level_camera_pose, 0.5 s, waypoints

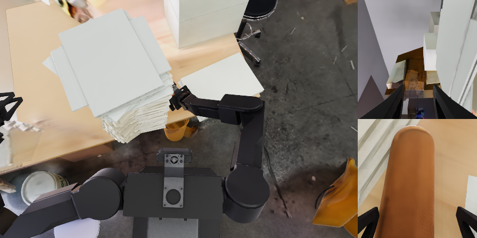R -26 1186 499, -46 73 50, 74 0 67, 90. L -487 658 271, 85 0 53, 0 100 0, 34. Camera 1223, 0 95 30, 100 0 0
R493796375454573550574500567090 L378665318585500553500600500034

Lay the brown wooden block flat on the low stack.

R491795379453573550573499569091 L378665318585500553500600500035
